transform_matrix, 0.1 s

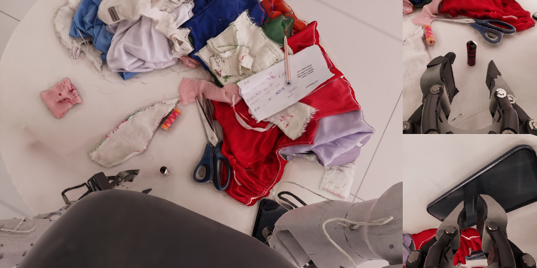R 233 -180 27, 0 0 -100, -89 45 0, 13. L 205 157 62, 83 -52 -22, -53 -85 1, 37. Camera 192 -1 1118, 16 8 -98, 42 -91 0
right matrix: -0.447 -0.895 0.001 0.233 -0.895 0.447 -0.001 -0.180 0.001 -0.001 -1.000 0.027; gripper: 0.013
left matrix: 0.190 -0.532 0.825 0.205 -0.113 -0.847 -0.520 0.157 0.975 0.006 -0.221 0.062; gripper: 0.037

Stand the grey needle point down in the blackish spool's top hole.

right matrix: -0.444 -0.896 -0.001 0.232 -0.896 0.444 -0.002 -0.180 0.002 0.000 -1.000 0.024
left matrix: 0.190 -0.532 0.825 0.205 -0.113 -0.847 -0.520 0.157 0.975 0.005 -0.221 0.062; gripper: 0.038
